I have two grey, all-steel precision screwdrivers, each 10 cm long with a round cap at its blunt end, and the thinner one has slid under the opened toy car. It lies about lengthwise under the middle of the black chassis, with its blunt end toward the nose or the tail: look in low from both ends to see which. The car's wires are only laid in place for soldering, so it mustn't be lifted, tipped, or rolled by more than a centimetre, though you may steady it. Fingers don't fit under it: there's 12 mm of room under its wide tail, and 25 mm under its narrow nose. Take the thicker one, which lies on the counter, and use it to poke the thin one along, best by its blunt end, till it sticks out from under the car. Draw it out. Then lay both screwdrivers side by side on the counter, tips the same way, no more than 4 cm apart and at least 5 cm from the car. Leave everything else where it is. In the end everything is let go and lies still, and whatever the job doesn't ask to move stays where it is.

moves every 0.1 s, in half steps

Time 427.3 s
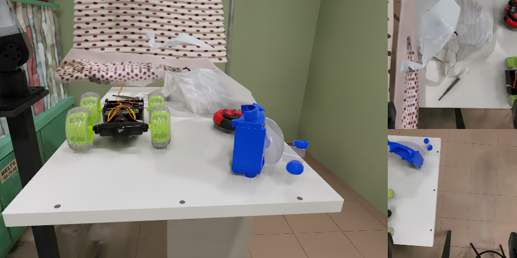C521 R483472295550586510519501402098 L461475428547588506515499401098

R497518514513508506460 L501516490486492504460
R496534530525514515460 L501532477473484506460
R494548542537522521460 L503548467461476510460
R495546553543524521474 L503554461454472512475
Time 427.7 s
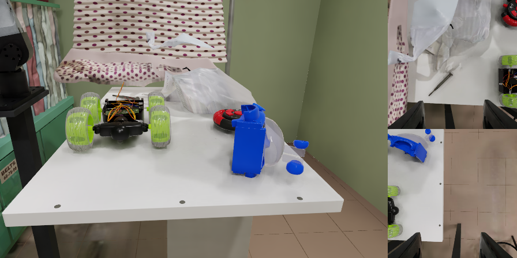C521 R481479298543589515512510401043 L460480426543590501523490403044

R497546558545528522484 L507548460452468511485
R498542561545528522500 L508546458450466510500
R500540561545530524500 L510546457452466511500
R501540559546532526500 L509546455451466513500
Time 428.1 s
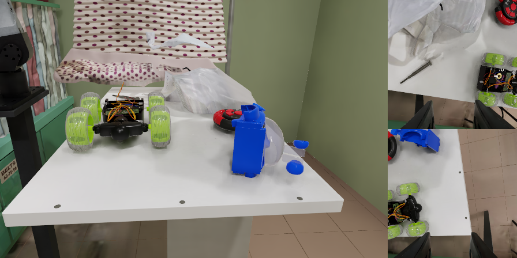C521 R480487305534591526496529404034 L460488422537592488540472412035

R501542559543532529500 L509544455452466515500
R501544559542532531500 L510544453452466515500
R498544561540532533500 L510544453452466517500
R497542558539532534500 L508544452453466520500
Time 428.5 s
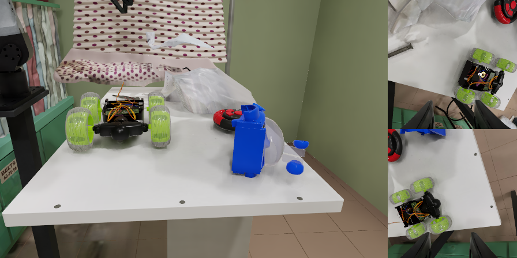C521 R479495312524590536476542412034 L461495417532591475557460428035

R497542558538532538500 L507542454455466521500
R497542558536532538500 L506542451454466522500
R495542559535532541500 L506542451456466525500
R493540559533532541500 L506542451455466527500
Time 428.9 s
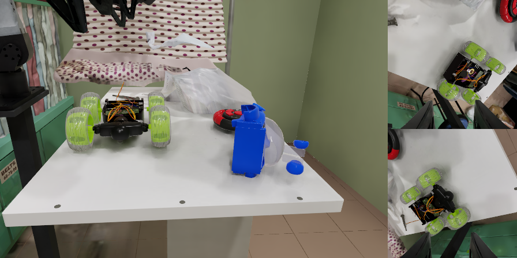C521 R478503319513588546456546423034 L461503412527589463572456447035

R495540558532532543500 L505540453457466528500
R493540557529532544500 L503540453456466529500
R493540557528532548500 L502538452458466530500
R491540556526532547500 L502540452459466533500
